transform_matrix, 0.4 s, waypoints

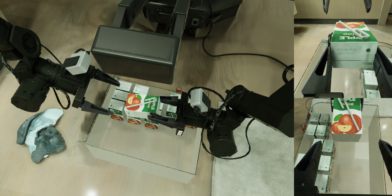R 285 -111 279, -3 91 -41, 100 3 0, 81. L 277 1 249, 3 -100 5, -100 -3 2, 50. Camera 556 42 768, -50 -11 -86, -21 98 0
right matrix: -0.011 1.000 -0.028 0.285 0.412 0.030 0.911 -0.111 0.911 -0.001 -0.412 0.279; gripper: 0.081
left matrix: 0.018 -0.999 0.032 0.277 0.048 -0.031 -0.998 0.001 0.999 0.019 0.047 0.249; gripper: 0.050

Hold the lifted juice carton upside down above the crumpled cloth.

right matrix: -0.009 1.000 -0.027 0.284 0.412 0.029 0.911 -0.105 0.911 -0.003 -0.412 0.276; gripper: 0.080
left matrix: 0.014 -0.999 0.033 0.278 0.053 -0.033 -0.998 0.000 0.999 0.015 0.052 0.250; gripper: 0.035
